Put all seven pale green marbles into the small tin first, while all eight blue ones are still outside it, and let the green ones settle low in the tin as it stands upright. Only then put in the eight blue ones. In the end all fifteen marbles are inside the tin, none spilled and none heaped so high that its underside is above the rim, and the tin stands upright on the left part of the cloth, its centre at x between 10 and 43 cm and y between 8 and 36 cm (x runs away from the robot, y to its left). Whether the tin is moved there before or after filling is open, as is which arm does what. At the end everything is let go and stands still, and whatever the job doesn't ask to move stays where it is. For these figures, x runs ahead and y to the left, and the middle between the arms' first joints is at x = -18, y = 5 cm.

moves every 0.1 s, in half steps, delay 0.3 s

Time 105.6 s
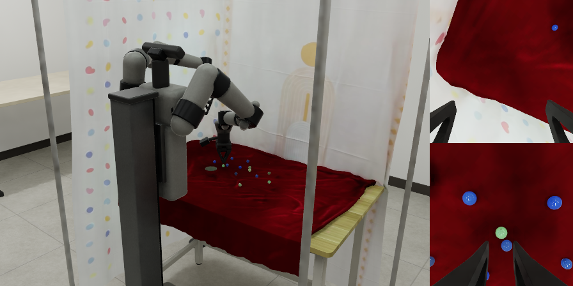C520 R511701732501600500492500600024e532619648 L490653777500600501491501400089e437573716

R497518500
R497512500
R497506500
R497504500501500502486
R500502500501500502486
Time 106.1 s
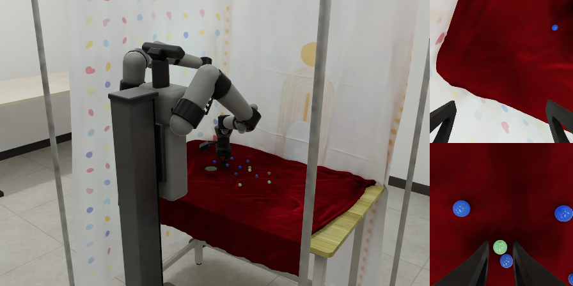C520 R510706732500600500493500600024e530621649 L490653777500600501491501400089e437573716

R500502497500500500492
hold
hold
hold
R499486498
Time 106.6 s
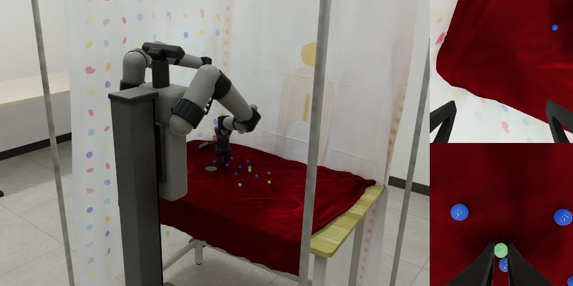C520 R510706732500600501492499600012e531621649 L490653777500600501491501400089e437573716

R499470498
R490444479
R485422458
R470444421
R463476395
R462502393
R469506414
